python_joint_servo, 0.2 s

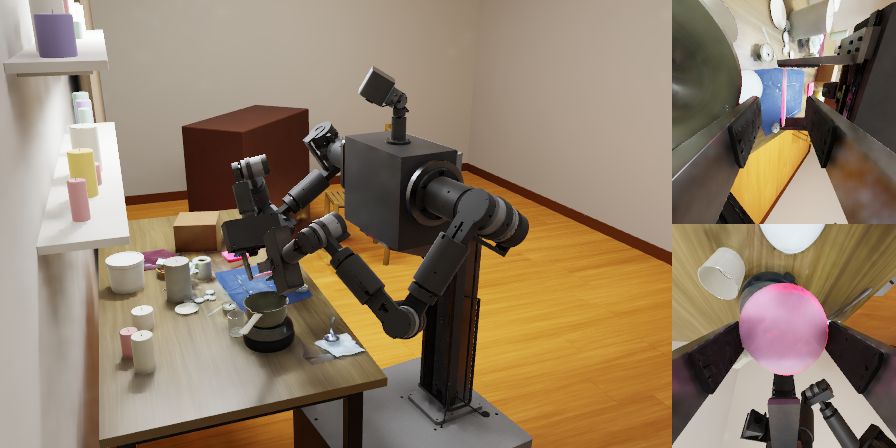R joints 145 -89 51 96 64 -102 -22, 429 -105 156, 0 58 -82, -100 0 0, 68. L joints -122 -95 145 -105 -47 72 -72, 430 -54 183, 0 -82 -57, 0 -57 82, 35. Torso joints 503. Base. Head -32 60. Camera 971 1348 861, -44 -83 -34, -88 47 0
right.servo_j([2.538, -1.549, 0.896, 1.673, 1.116, -1.776, -0.387])
right.gripper.move(0.068)
left.servo_j([-2.134, -1.651, 2.537, -1.825, -0.816, 1.252, -1.250])
left.gripper.move(0.035)
torso.move(0.503)
base.move(0.000, 0.000, 0.000)
head.move(-0.550, 1.048)

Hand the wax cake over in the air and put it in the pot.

right.gripper.move(0.050)
left.servo_j([-2.118, -1.686, 2.566, -1.777, -0.779, 1.218, -1.246])
left.gripper.move(0.036)
head.move(-0.548, 1.046)
